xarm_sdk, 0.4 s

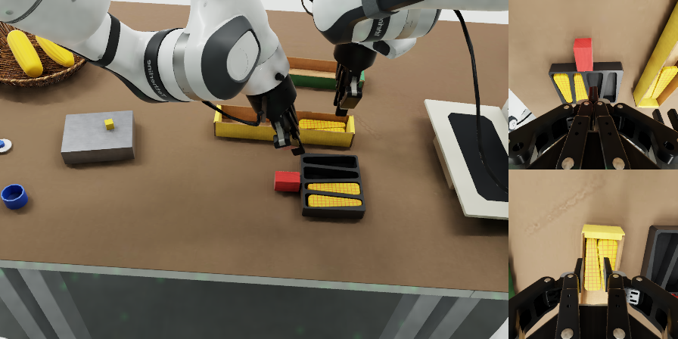R 505 -193 75, 1 4 -100, -100 -2 -1, 27. L 369 -103 89, -1 -41 -91, 100 -3 0, 0. Camera -246 -17 721, 66 -1 -75, 3 -100 4
right.set_servo_cartesian([505.1, -192.7, 75.2, -179.4, 2.0, -88.8])
right.set_gripper_position(261)
left.set_servo_cartesian([368.8, -102.8, 89.3, -180.0, 24.4, 88.2])
left.set_gripper_position(4)

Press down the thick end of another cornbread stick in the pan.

right.set_servo_cartesian([419.8, -203.5, 88.4, -179.8, 12.5, -90.3])
right.set_gripper_position(103)
left.set_servo_cartesian([342.2, -132.7, 70.2, -180.0, 12.4, 87.9])
left.set_gripper_position(350)
